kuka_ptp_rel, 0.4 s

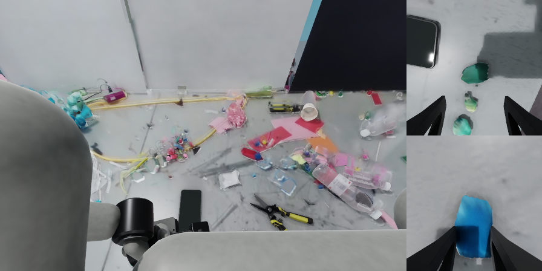R joints 18 110 -42 -119 15 -3 -9, 173 -374 16, 9 24 -97, 93 -37 0, 34. L joints -42 68 -98 -133 18 51 -2, 206 139 95, 3 -16 -99, -98 -17 0, 59. Torso joints 686. Base. Camera 64 60 676, 69 0 -72, -1 -100 0

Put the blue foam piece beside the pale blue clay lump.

R: PTP_REL {A1 -0.46, A2 1.04, A3 -0.78, A4 -0.79, A5 0.26, A6 -0.26, A7 0.59}
R: GRIP(54.5)
L: GRIP(60.1)
